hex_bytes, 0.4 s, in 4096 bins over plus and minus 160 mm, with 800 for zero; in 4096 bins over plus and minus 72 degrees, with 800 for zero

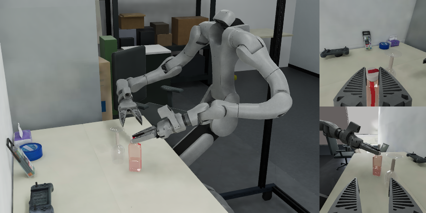R -144 753 1807, 23 31 -92, -97 0 -24, 89. L -113 731 1574, -93 37 0, 0 -1 100, 37. Camera 898, 0 34 94, 100 0 0

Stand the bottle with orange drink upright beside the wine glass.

8008008008008008003F58B68E07B57597FB841FFF
